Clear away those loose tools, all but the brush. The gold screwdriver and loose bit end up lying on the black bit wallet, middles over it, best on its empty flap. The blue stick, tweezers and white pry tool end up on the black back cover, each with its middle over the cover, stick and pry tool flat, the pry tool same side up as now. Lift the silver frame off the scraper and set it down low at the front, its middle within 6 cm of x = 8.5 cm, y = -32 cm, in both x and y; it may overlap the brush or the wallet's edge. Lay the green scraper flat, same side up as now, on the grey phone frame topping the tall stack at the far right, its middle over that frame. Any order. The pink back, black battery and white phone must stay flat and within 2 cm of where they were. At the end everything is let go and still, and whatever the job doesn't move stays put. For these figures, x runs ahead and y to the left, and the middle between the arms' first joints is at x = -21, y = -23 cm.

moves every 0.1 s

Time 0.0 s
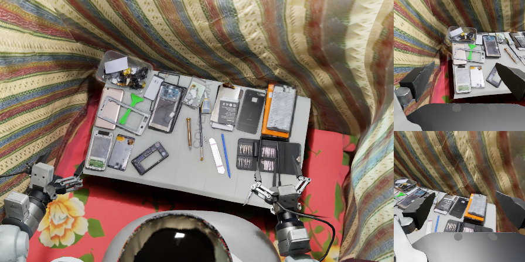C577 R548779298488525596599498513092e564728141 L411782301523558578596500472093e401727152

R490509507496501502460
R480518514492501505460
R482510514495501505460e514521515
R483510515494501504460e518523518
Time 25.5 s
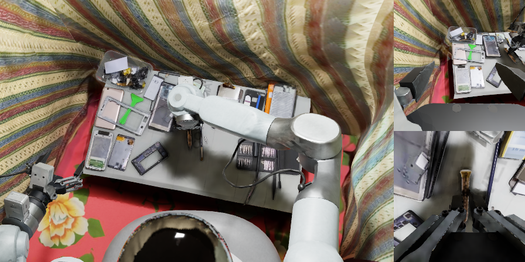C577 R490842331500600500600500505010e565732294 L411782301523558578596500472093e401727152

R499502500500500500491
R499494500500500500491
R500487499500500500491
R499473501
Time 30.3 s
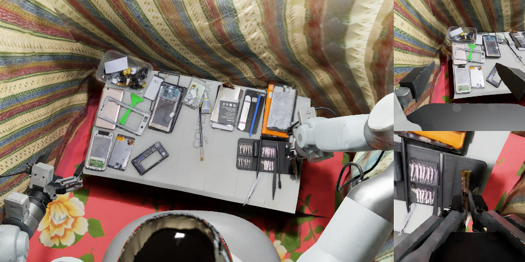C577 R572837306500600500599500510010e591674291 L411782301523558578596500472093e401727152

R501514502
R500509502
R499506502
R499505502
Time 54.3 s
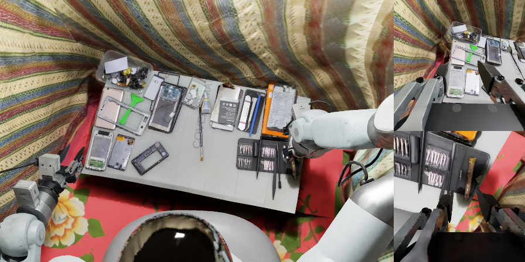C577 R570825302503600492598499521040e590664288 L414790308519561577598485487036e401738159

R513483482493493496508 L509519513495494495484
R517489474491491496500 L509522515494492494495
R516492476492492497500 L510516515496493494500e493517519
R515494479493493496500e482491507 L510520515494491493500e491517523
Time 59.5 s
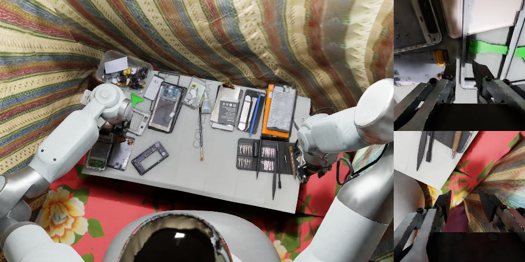C577 R581819285515596475592496539044e579657291 L439842332500600500541500591024e386750261

L500502500500500500476
L500504500500500500476
L501503500500500500485
L501502500500500500495e498496503
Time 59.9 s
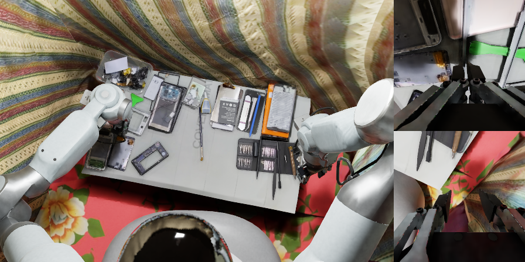C577 R581819285515596475592496539044e579657291 L439842332500600500541500591007e386749261

L501494499500500500495e494491505
L499486498500500500495
L500473501
L502465502
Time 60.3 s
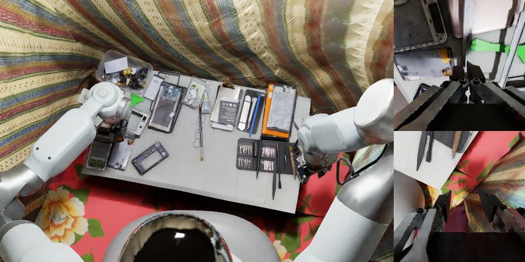C577 R581819285515596475592496539044e579657291 L439836331500600499540501592007e383746262

L503476504e492486507
L503491503e496491506
hold
hold
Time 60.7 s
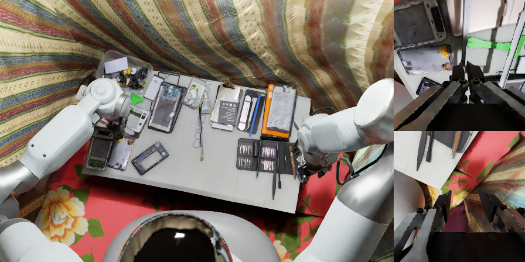C577 R581819285515596475592496539044e579657291 L439832332500600500540500591007e381743264

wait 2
L510493494500506500495
L520487488500512500495
L529489484500516500495
L532494482500517500495e502492512
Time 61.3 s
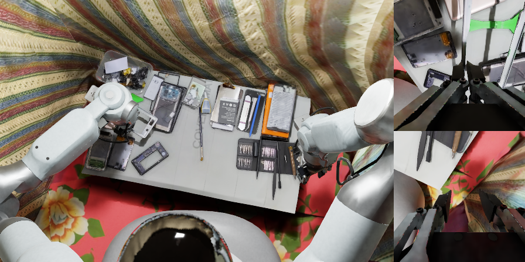C577 R581819285515596475592496539044e579657291 L447828326500600499555501583007e382742265

L525498485500512499495e500489513
L523498487500512500495
L525499484500515501495
L526500486500513499495
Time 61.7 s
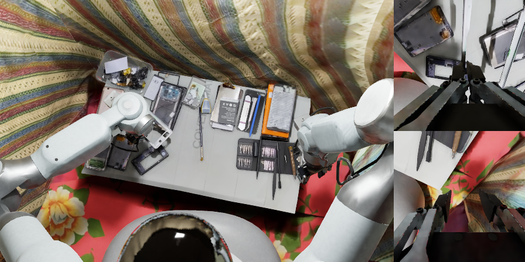C577 R581819285515596475592496539044e579657291 L456828321499600499568501573007e383740269

L524500486500513499495e505493513
L527500484501515500495e507491517
L524499486500513500495
L524499485500513500495
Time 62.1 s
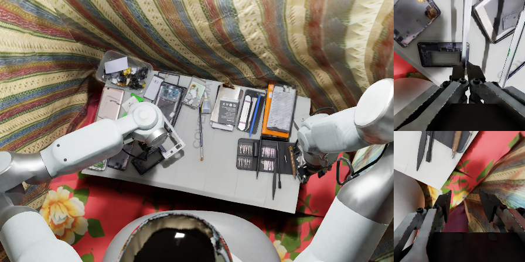C577 R581819285515596475592496539044e579657291 L466828314500600499582501558007e387738275

L527499484501515500495
L525499485500513499495e511492518
L524499486500513500495e512488521
L526499487501515501495
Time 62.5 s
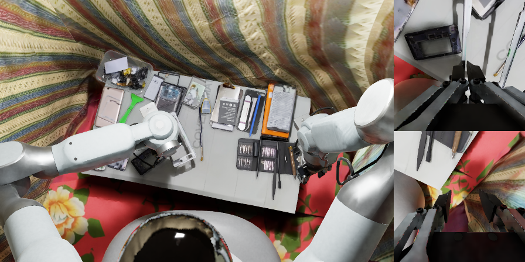C577 R581819285515596475592496539044e579657291 L476828308500600500591500541007e391736281

L525500485500513500495
L522500486500512500495
L527499484500515500495e520491520
L524499485500513500494e518487521
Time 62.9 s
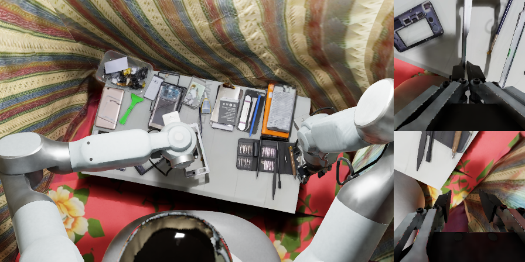C577 R581819285515596475592496539044e579657291 L486828302500600499597500524007e398736286

L521500488501513500494
L526503484500515500494
L524502486500512500494
L521507489500512500494e523492516
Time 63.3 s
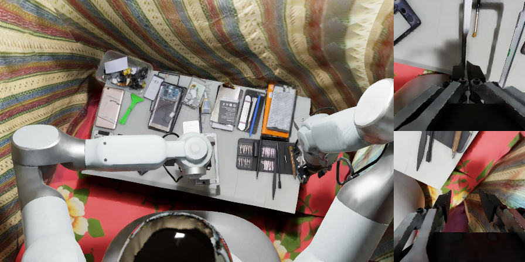C577 R581819285515596475592496539044e579657291 L496829295500600500600500504007e407735291

L523514487500515500494e527492517
L518512489500512501494
L509516494500506501494
L506519498501504500494
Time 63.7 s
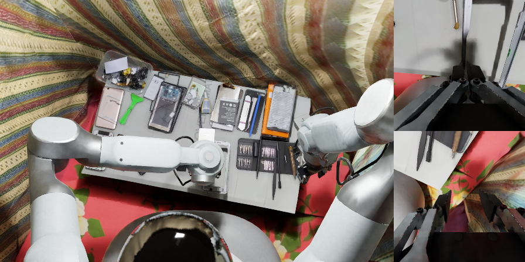C577 R581819285515596475592496539044e579657291 L502834292500600500599500490007e415734295

L505520496500504500494e511501503
L503516498e509498504
L500512502
L500509501
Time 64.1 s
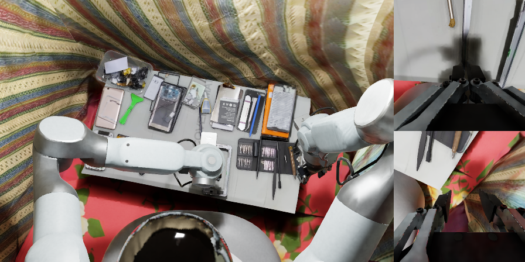C577 R581819285515596475592496539044e579657291 L503840291500600500599500488007e417735296

L501504500500500500515
L501501500500500500515
L501501500500500500512
L501501500500500500505
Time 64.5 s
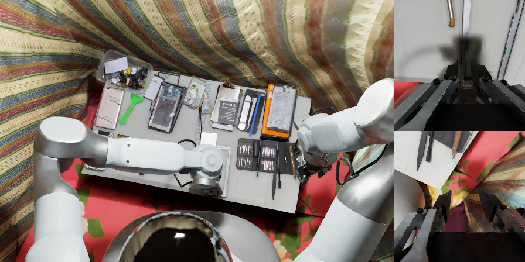C577 R581819285515596475592496539044e579657291 L503841291500600500599500488020e418735296

hold
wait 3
L501492500
L500484500
L501487501
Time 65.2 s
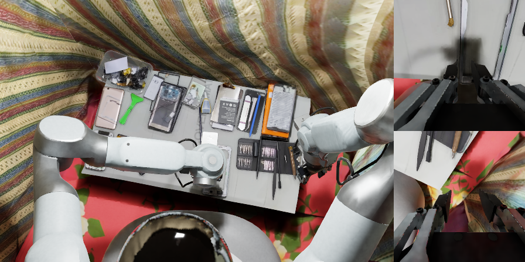C577 R581819285515596475592496539044e579657291 L504838291500600500599500487021e418734296

L499495501
hold
hold
hold
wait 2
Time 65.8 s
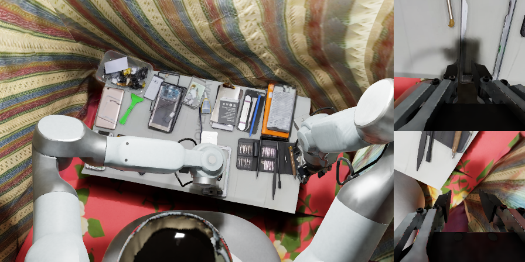C577 R581819285515596475592496539044e579657291 L503837291500600500599500488021e417733296

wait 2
L496488504502501500500
L491476507503502500500
L484479515506504499510
L478489520507505498510
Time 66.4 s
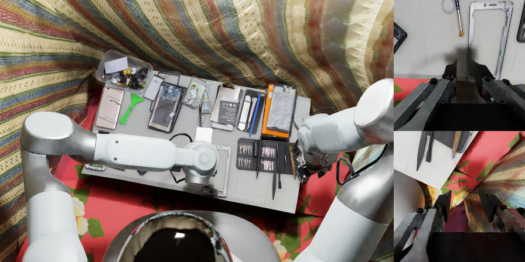C577 R581819285515596475592496539044e579657291 L498830296501600506599500484026e411728297

L472494520507505499507
L483496512504503499500e485482502
L484498512504503499500e486483500
L478499520506504499500
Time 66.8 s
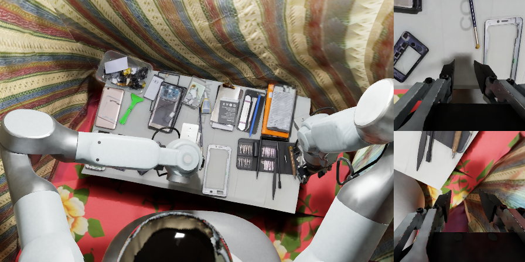C577 R581819285515596475592496539044e579657291 L490829304503599514598500479030e403722296

L471500522507504499500
L481500514505503499500
L481500513504504499500
L478500519506505498500
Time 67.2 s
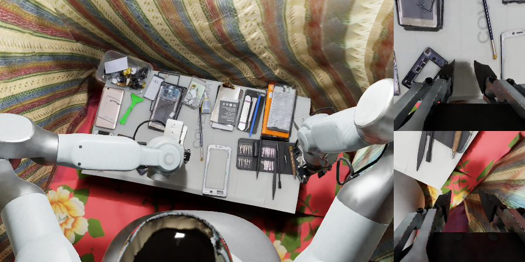C577 R581819285515596475592496539044e579657291 L480829312506597523596500474030e393718292

L470500523507504499500e470494481
L480501513504503499500e480499485
L482501513504503498500
L478500519506505498500
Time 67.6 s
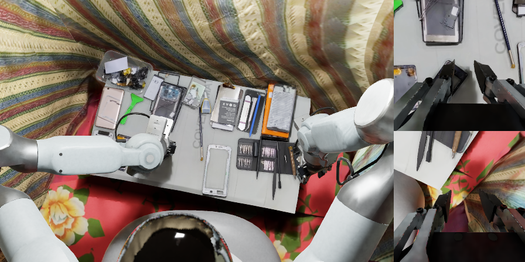C577 R581819285515596475592496539044e579657291 L473829318510595529595500469030e385716287

L470501522506504499500
L480501515504503499500
L479501516505503499500e483498483
L476500520506504498500e480497478
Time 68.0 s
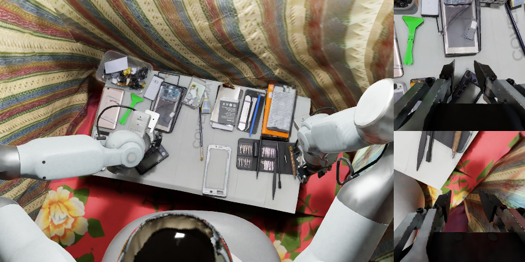C577 R581819285515596475592496539044e579657291 L462828327515592537593500463030e376712280

L469502522506503498500
L479501516504502498500
L478502515504502499500
L476501521506504498500
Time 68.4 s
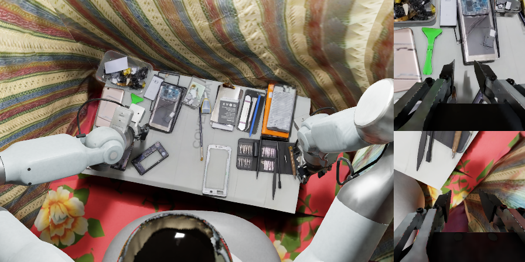C577 R581819285515596475592496539044e579657291 L454828335520588543591500458030e370710273

L470502522506503498500
L476502517504502499500
L483506513503502499500e494503490
L487509511503502499500e497506492
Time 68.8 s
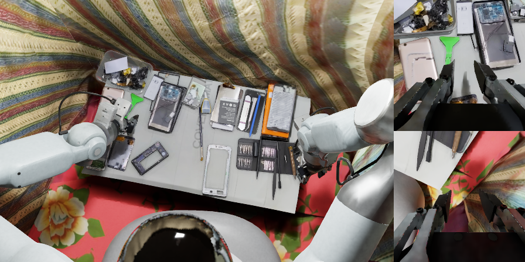C577 R581819285515596475592496539044e579657291 L446830342524584548589500455030e367709268

L486511508502501499500
L489508507
L490507506501501500500
L493506504
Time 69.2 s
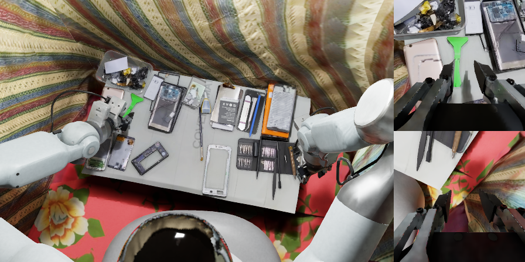C577 R581819285515596475592496539044e579657291 L442832344526583549588500453030e366710267

L493506503501500500500
L495505503
L495506502501501500500
L495505503
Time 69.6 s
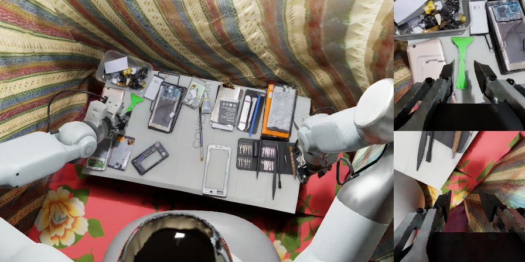C577 R581819285515596475592496539044e579657291 L440834346527582551588500453030e366710267

L496505501
L498503500
hold
hold
hold
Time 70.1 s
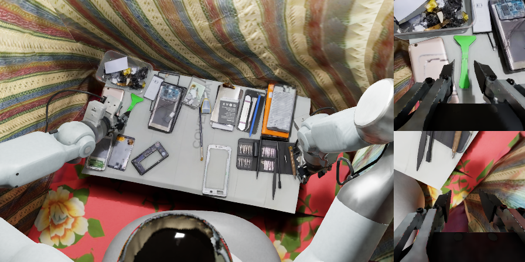C577 R581819285515596475592496539044e579657291 L439834346526582551588501453030e366710267

hold
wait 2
L501502500
L502505501
L501507500
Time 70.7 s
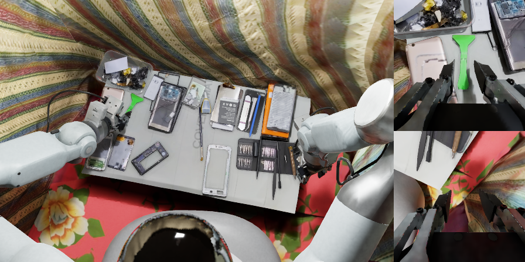C577 R581819285515596475592496539044e579657291 L440836346527582551588501453030e367711268

L500507500500500499500
L500506500
L500506501
L501504501
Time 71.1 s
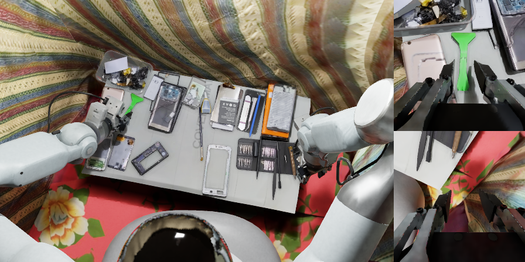C577 R581819285515596475592496539044e579657291 L440838346527582550588500453030e368713269

L500505500
L500506500
L500507499
L500504500
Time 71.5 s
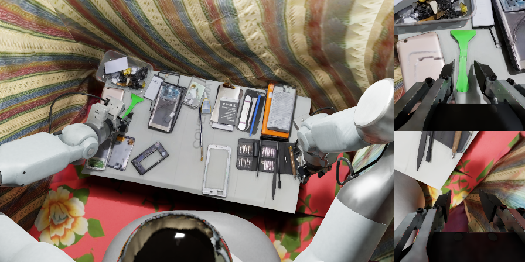C577 R581819285515596475592496539044e579657291 L440840346527582551588500453030e369714269

L499503500
L500504501
L500505500
L500505500
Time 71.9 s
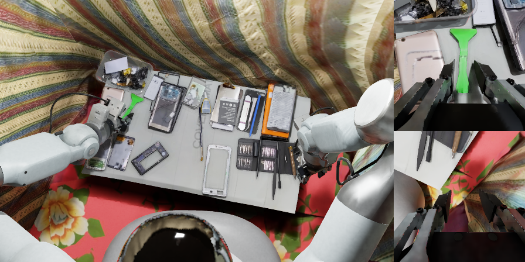C577 R581819285515596475592496539044e579657291 L440842347528582551588500453030e369715270

L500500500
L500500500
hold
hold
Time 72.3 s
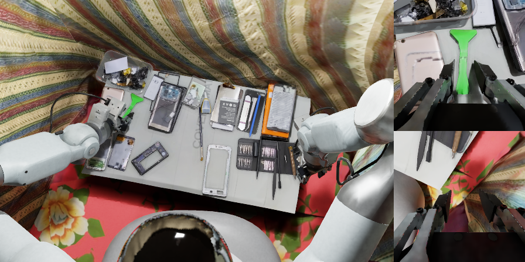C577 R581819285515596475592496539044e579657291 L441842347528582551588500452030e370715270

L500502500500500500470
L500503500500500500470
L499502500500500500480
L499502499500500500489
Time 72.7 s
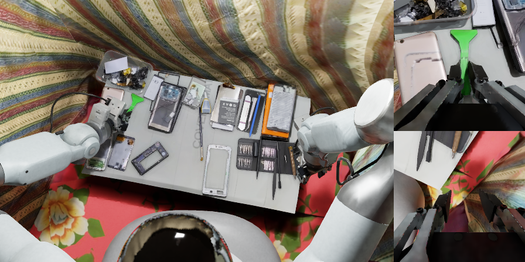C577 R581819285515596475592496539044e579657291 L441842347528581551588500452012e370715270

L499494498500500500489
L499487496500500500489
L501474494
L504465490
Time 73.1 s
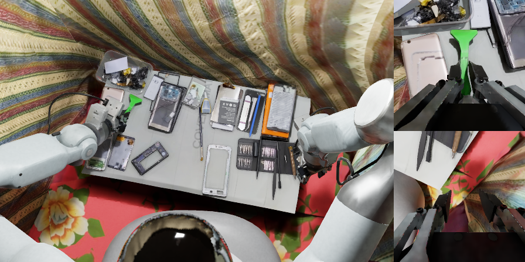C577 R581819285515596475592496539044e579657291 L440836345527582551588500453012e367712268

L505475494
L505490498
hold
hold
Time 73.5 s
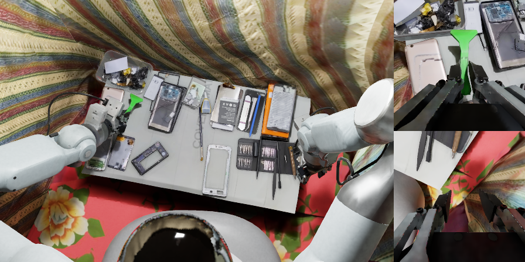C577 R581819285515596475592496539044e579657291 L442831344528581551588500452012e365709266

hold
L504486501
L509472501500501500490
L525473502501503499490
L534484500501503499490
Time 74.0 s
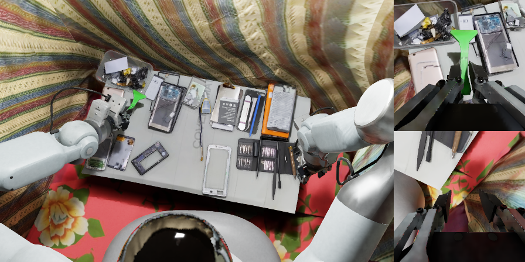C577 R581819285515596475592496539044e579657291 L447824344529581551587500451012e365707265

L539490498500504499490
L524493500e505509505
L524496501501502500490e506512505
L529500499500502500490
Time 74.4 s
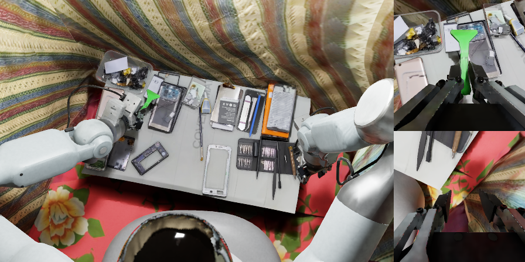C577 R581819285515596475592496539044e579657291 L458822344530581550585500448012e368711269

L541499498500504499490
L524499500
L524500499500502500490
L530500500500502500490
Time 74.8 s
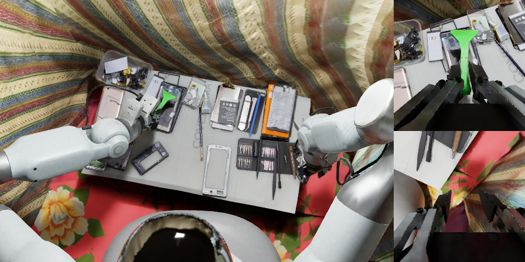C577 R581819285515596475592496539044e579657291 L470821343532581549583500445012e373714275

L540499499500504499490e518518513
L522500500e510514505
L522500501500501500490
L530501501501502500490
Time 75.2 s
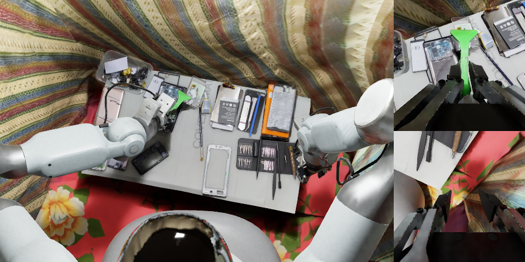C577 R581819285515596475592496539044e579657291 L482821343534581548581500442012e379719280

L540499499501504499490
L522501500
L522500502500502500490e513511507
L529501501500502500490
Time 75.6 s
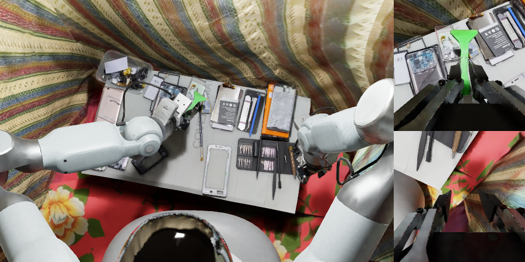C577 R581819285515596475592496539044e579657291 L494822343536581547579500439012e386723284

L539499500500503499490
L523500500
L521500502501502500490
L529501501501502501490
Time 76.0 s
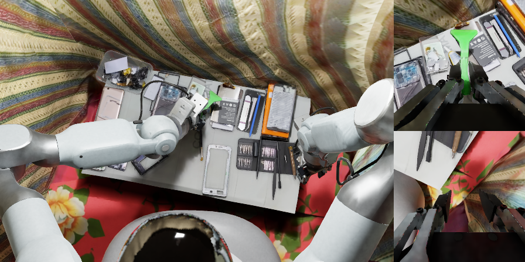C577 R581819285515596475592496539044e579657291 L503821343538581546577500437012e393726288

L538500499500503500490
L523500500
L520501502500502500490
L529501501
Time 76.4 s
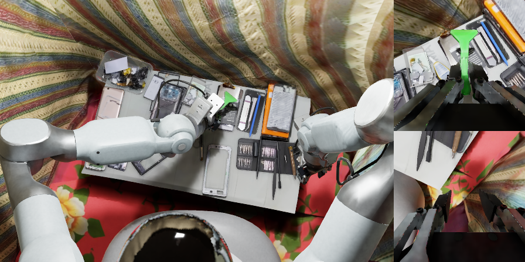C577 R581819285515596475592496539044e579657291 L515822342539581544575500434012e402729292

L539499500500503499490
L523500501
L521501502501502500490
L529501501501502501490
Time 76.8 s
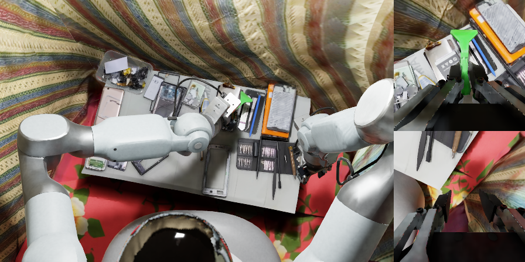C577 R581819285515596475592496539044e579657291 L529821342541580543572500431012e412731296

L538500499500503500490
L522501501
L521501503500502500490
L529501501
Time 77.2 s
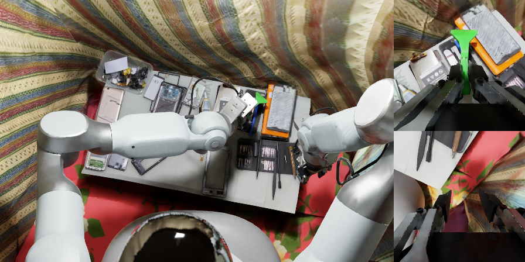C577 R581819285515596475592496539044e579657291 L540822342543580542570500428012e422733298

L539499499500503500490
L523500501
L521504503501502500490
L528506503501502500490
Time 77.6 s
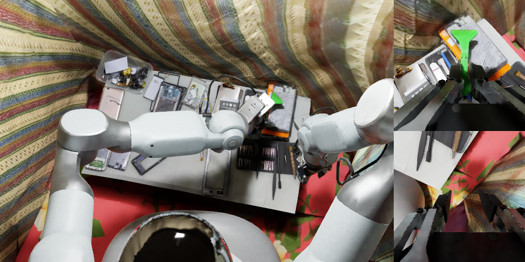C577 R581819285515596475592496539044e579657291 L552822342544580540567500426012e432734299

L530505499500502499490
L522512501500502500490
L518520503
L512520501
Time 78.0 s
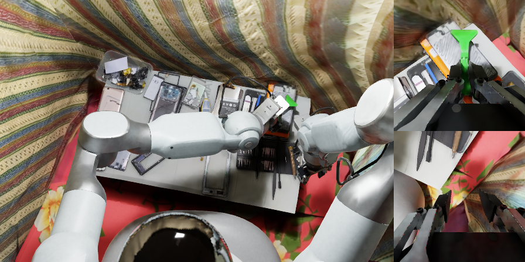C577 R581819285515596475592496539044e579657291 L562827341546580539565500424012e442736298

L503517501
L498510503500500500515
L500503501500501500515
L501499501501500500512
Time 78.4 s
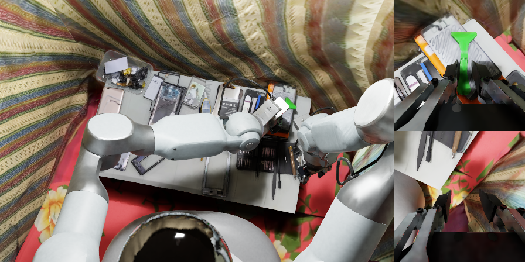C577 R581819285515596475592496539044e579657291 L562830341546580539565500424022e444737298

L500499501501500500505
hold
hold
hold
